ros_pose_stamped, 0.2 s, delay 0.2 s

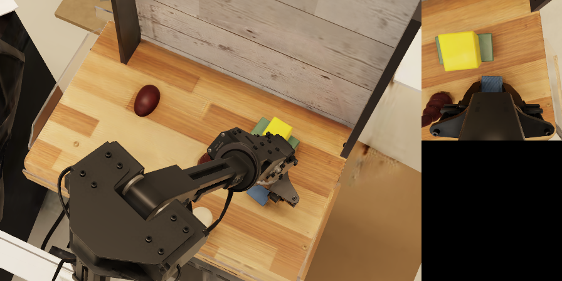R 274 -92 20, 12 -4 -99, -26 -96 0, 30. Camera 6 -137 864, 33 15 -93, 41 -91 0
pose: {position: {x: 0.2745, y: -0.0922, z: 0.0197}, orientation: {x: 0.989, y: -0.132, z: 0.064, w: 0.010}}
gripper: {position: 0.0299}

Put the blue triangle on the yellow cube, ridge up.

pose: {position: {x: 0.2744, y: -0.0919, z: 0.0274}, orientation: {x: 0.989, y: -0.132, z: 0.068, w: 0.011}}
gripper: {position: 0.0229}
